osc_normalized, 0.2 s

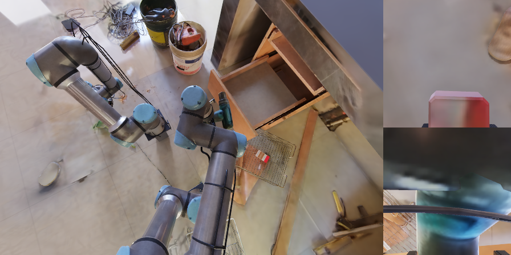R 259 58 575, 30 -6 -95, 15 99 -1, 69. L -250 690 84, 1 0 -100, 90 -43 1, 48. Camera 44 -105 1309, 15 22 -96, 85 -52 1

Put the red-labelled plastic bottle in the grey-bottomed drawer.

[0.149, -0.008, 0.075, 0.012, -0.011, -0.010, 0.35, 0.127, 0.034, 0.172, 0.002, 0.000, -0.148, 0.82]
